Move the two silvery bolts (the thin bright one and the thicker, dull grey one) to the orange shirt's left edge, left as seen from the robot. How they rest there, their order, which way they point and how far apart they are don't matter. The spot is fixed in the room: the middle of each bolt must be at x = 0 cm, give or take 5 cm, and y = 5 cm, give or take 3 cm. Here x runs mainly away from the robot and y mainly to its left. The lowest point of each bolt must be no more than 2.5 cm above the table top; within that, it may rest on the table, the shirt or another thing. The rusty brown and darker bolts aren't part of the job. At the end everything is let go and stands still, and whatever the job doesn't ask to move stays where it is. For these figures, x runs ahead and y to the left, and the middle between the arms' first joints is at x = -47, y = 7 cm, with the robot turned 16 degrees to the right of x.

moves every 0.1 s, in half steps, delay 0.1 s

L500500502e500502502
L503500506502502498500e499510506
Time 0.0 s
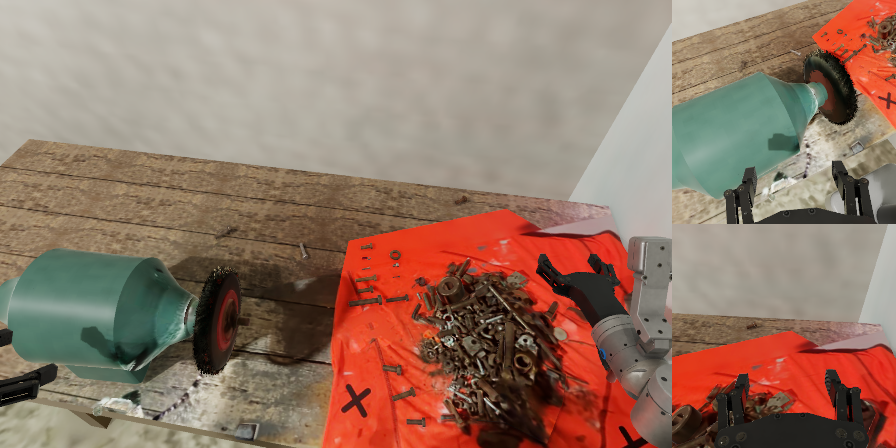C548 R594637351502525597600499498072e585665220 L418613300541561568586499449072e398611188

L503498512505502493500e496520515
L508496519507504489500e495530523
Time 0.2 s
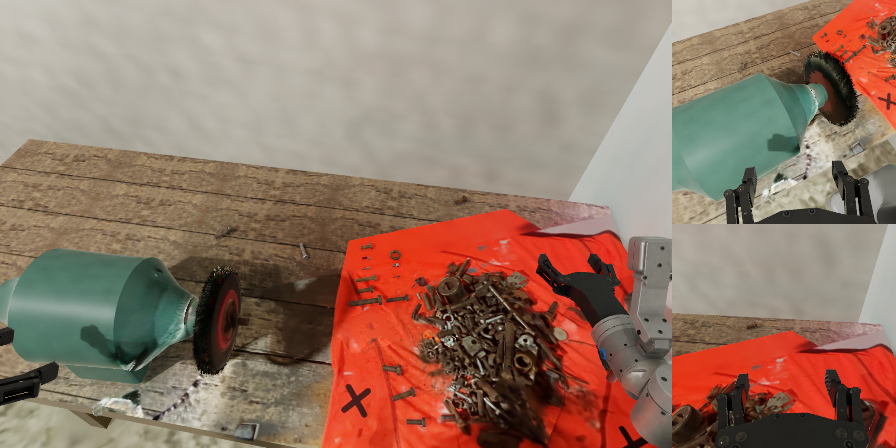C548 R594637351502525597600499498072e585665220 L418613301542560568585499448072e397612189

L511492527509506489500e492538533
L516490532511508489500e491542543
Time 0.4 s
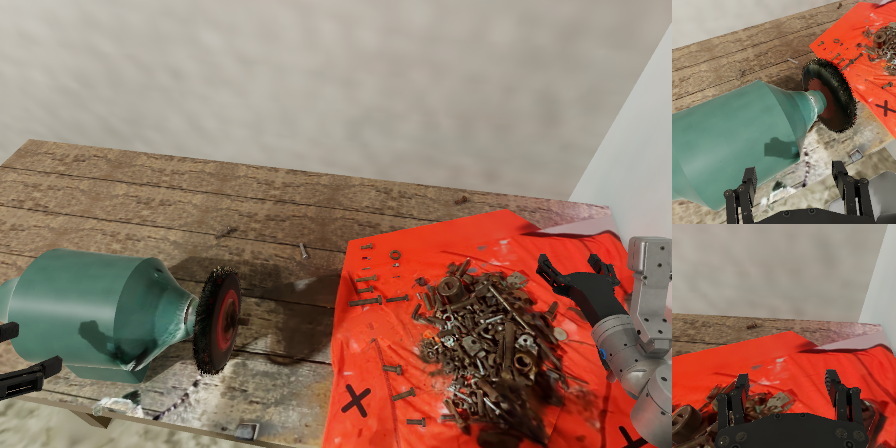C548 R594637351502525597600499498072e585665220 L419612303545556569585497447072e397615191

L520488536511510487500e492546551
L525484541510512485500e491544559
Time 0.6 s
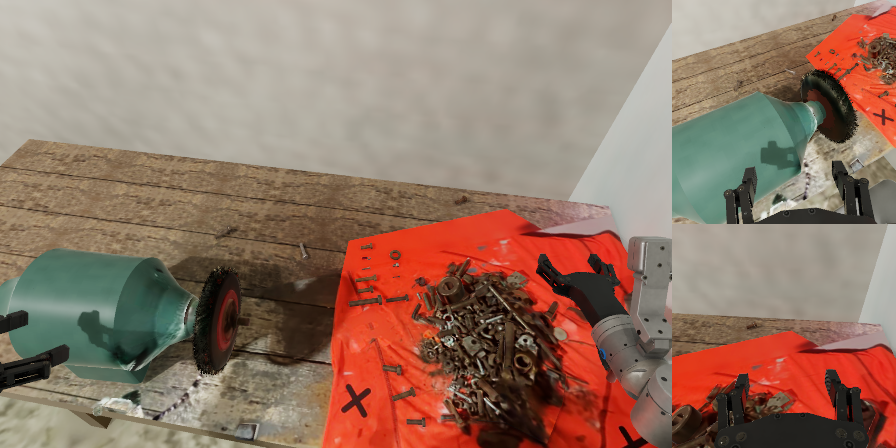C548 R594637351502525597600499498072e585665220 L420611306549552570583496444072e396620196

L529478547513512487500e491542567
L534472549513514488500e492538573
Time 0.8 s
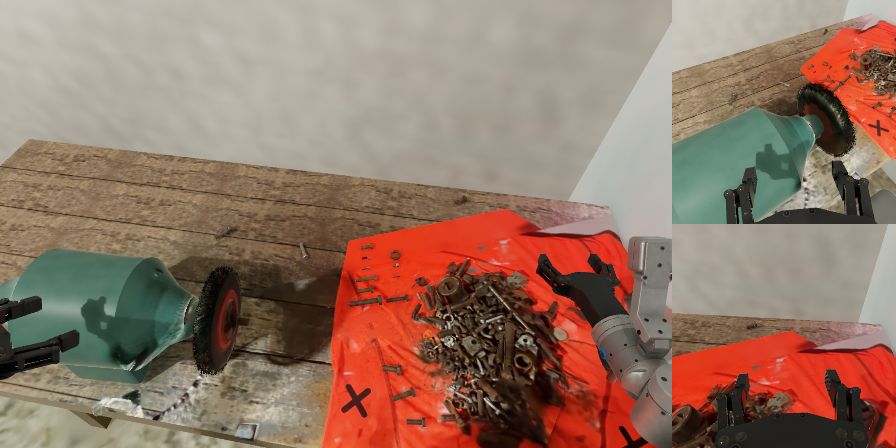C548 R594637351502525597600499498072e585665220 L423610311554547569580494441072e395624202

L538466550513516490500e493532581
L540460552513516494500e493522583
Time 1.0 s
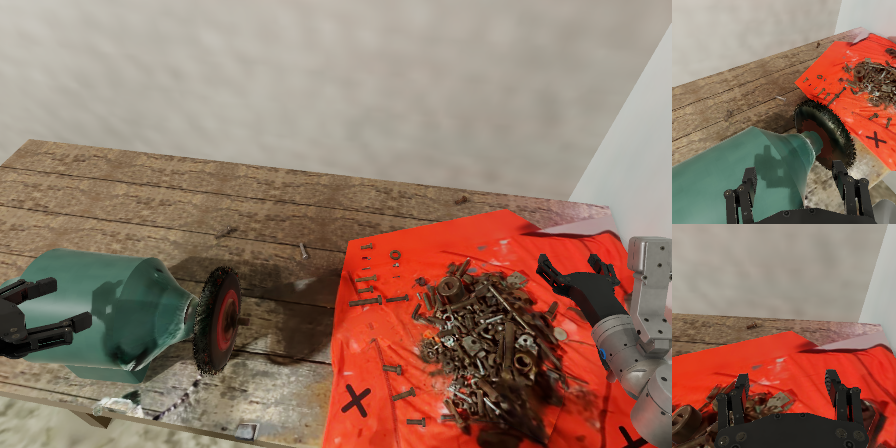C548 R594637351502525597600499498072e585665220 L426607315559542568577494437072e394627209

L542456550514516496500e495512583
L542450548514514500500e495504583
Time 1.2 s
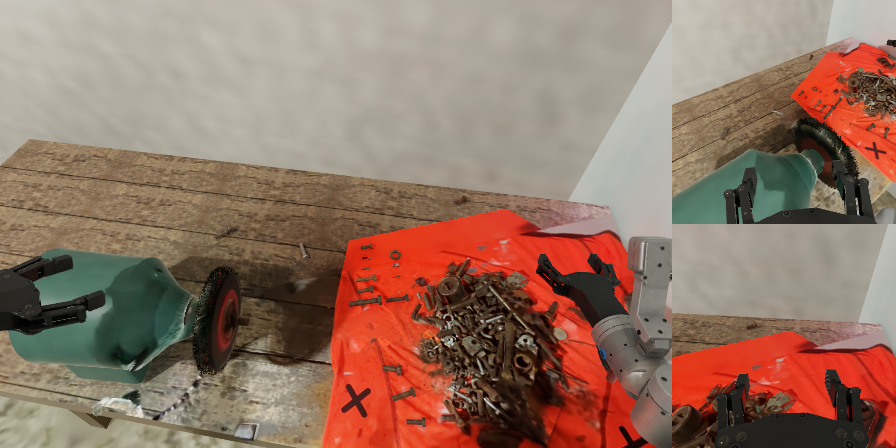C548 R594637351502525597600499498072e585665220 L430604321564539567574495433072e393629217

L537446546514512502500e497494581
L535442540513512505500e496484575
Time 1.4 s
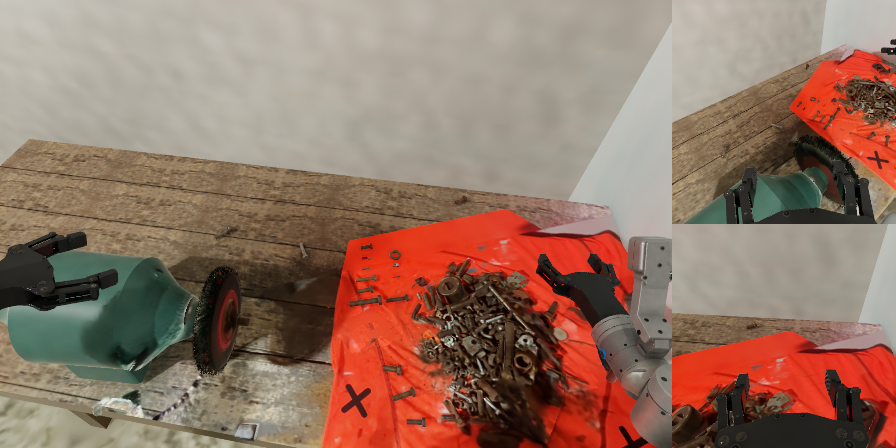C548 R594637351502525597600499498072e585665220 L434599325566536566571499429072e393629225

L528442537513510507500e496474569
L522442534511506509500e497468561
